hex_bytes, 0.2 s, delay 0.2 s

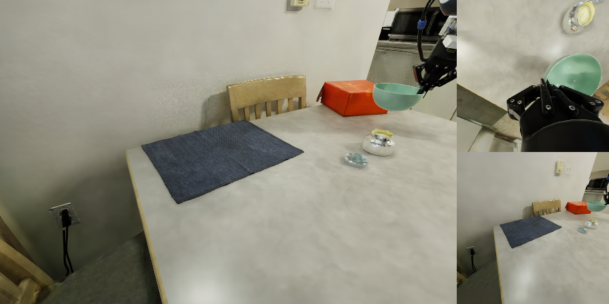R 654 218 744, -14 99 5, -95 -15 28, 4. Camera 360, -1 51 86, 100 1 0

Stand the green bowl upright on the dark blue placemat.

800800800800800800FEF
